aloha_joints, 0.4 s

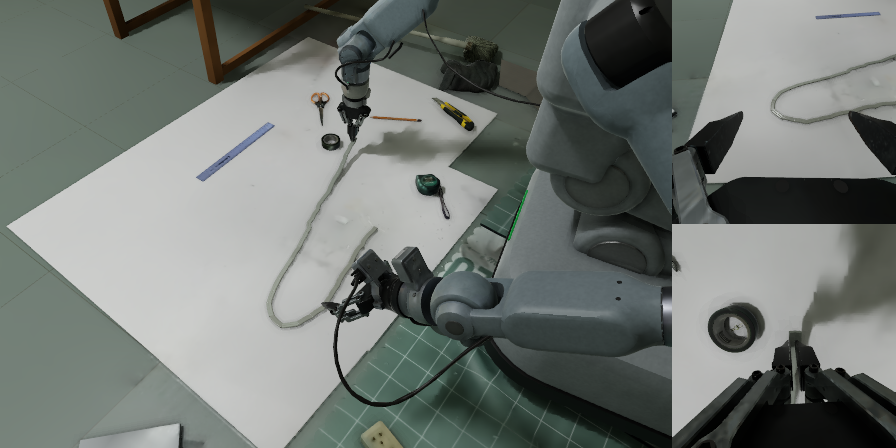R joints 5 71 -101 38 -145 5 43, 544 -256 53, -1 2 -100, -99 -12 1, 6. L joints 117 -61 -49 -113 -24 10 17, 299 342 228, 77 -20 -60, -25 -97 0, 101. Camera 56 864 1064, 29 -59 -75, -90 -44 0
[2.046, -1.065, -0.861, -1.979, -0.417, 0.169, 0.302, 1.00, 0.089, 1.247, -1.765, 0.655, -2.526, 0.090, 0.749, 0.06]

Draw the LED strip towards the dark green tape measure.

[2.046, -1.065, -0.861, -1.979, -0.417, 0.169, 0.302, 1.00, 0.099, 1.170, -1.750, 0.653, -2.488, 0.113, 0.757, 0.00]
